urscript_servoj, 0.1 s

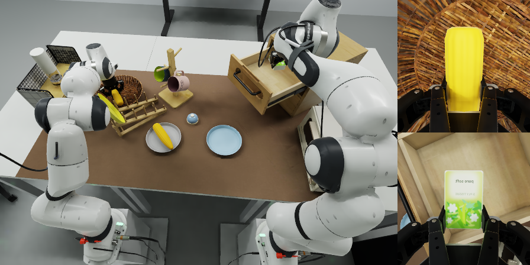R joints -17 1 17 -97 4 117 -10, 646 -349 361, 32 11 -94, 20 -98 -4, 50. L joints -7 42 18 -81 -13 119 -18, 713 506 26, 0 0 -100, 57 -82 0, 42. Camera -143 -47 998, 54 3 -84, 7 -100 0
servoj([-0.2955, 0.0195, 0.3046, -1.7002, 0.0770, 2.0349, -0.1832]) # right
rq_move(109) # right
servoj([-0.1212, 0.7274, 0.3061, -1.4191, -0.2349, 2.0730, -0.3167]) # left
rq_move(132) # left

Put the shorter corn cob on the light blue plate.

rq_move(225) # right
servoj([-0.1235, 0.6900, 0.3143, -1.3995, -0.2216, 2.0188, -0.3227]) # left
rq_move(251) # left
